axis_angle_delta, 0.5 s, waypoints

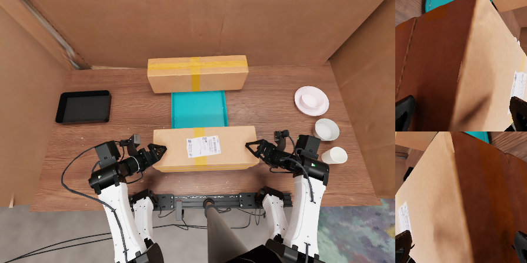R 194 -189 208, 46 62 -64, -17 -65 -74, 94. L 187 195 208, 48 -59 -64, 20 -64 74, 94. Camera 30 35 900, 33 0 -94, -2 -100 -1

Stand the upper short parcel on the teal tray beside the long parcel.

right position: -1.4 2.9 2.0; rotation: 0.89 0.45 -0.03 8.2; gripper: 9.4
left position: -1.3 -2.8 2.1; rotation: -0.90 0.43 0.04 8.9
